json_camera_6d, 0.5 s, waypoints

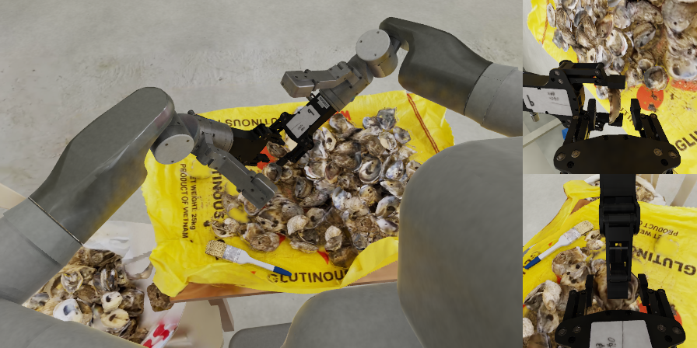R 31 -49 762, -71 65 27, -51 -74 45, 50. L 16 -48 747, 62 6 79, -61 68 42, 40. Camera 782, 0 -52 -86
{"right": {"position": [0.031, -0.049, 0.762], "rotation": [-0.493, -0.179, -0.852, -0.505, -0.738, 0.448], "gripper": 0.050}, "left": {"position": [0.016, -0.048, 0.747], "rotation": [0.505, 0.735, -0.453, -0.605, 0.675, 0.421], "gripper": 0.040}}

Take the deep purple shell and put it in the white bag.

{"right": {"position": [0.031, -0.050, 0.762], "rotation": [-0.493, -0.179, -0.851, -0.505, -0.738, 0.448], "gripper": 0.013}, "left": {"position": [0.017, -0.047, 0.749], "rotation": [0.506, 0.734, -0.454, -0.605, 0.677, 0.420], "gripper": 0.000}}
